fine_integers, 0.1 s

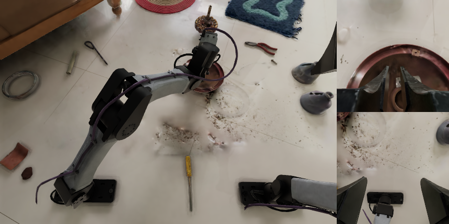R 276 -353 306, 47 1 -88, 1 -100 -1, 87. L 521 -109 56, 89 -26 -38, -28 -96 0, 18. Camera 42 23 580, 40 2 -91, 2 -100 -1
27644,-35346,30568,-30395,-91,-7577,8700,52094,-10865,5617,24595,-3490,16513,1772

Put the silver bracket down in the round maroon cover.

27633,-35339,30582,-30392,-91,-7578,8700,51693,-10876,4433,24804,-3682,16218,1824
